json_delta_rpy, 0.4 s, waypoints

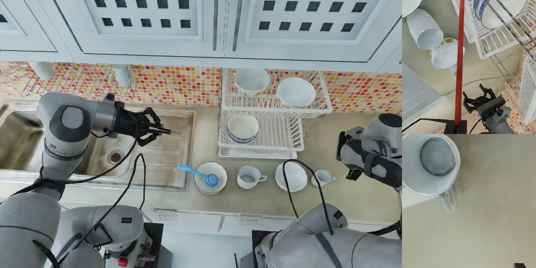R 327 -610 153, -4 -12 -99, 94 -33 1, 88. L 294 138 443, 15 -83 -53, 85 -17 50, 5. Camera -114 -17 1105, 52 5 -85, 7 -100 -2

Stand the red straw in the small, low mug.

{"right": {"position": {"x": 0.2, "y": -6.3, "z": 3.9}, "rotation": {"roll": 2.5, "pitch": -0.3, "yaw": 0.4}}, "left": {"position": {"x": 2.2, "y": -74.3, "z": -19.6}, "rotation": {"roll": -2.7, "pitch": 8.3, "yaw": 0.3}, "grip": 0.00}}
